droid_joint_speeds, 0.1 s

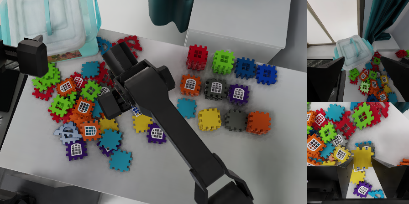R joints 49 140 130 -64 1 7, 357 93 56, 20 18 -96, 67 -75 -1, 39. L joints 1 70 75 -43 0 1, 357 318 282, 78 2 -62, 1 -100 -1, 86. Camera 163 -7 785, 25 6 -97, 25 -97 0

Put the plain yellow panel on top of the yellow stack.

[0.00, 0.02, 0.09, -0.07, 0.00, 0.00, 1.00, 0.00, 0.00, 0.00, 0.00, 0.00, 0.00, 0.00]
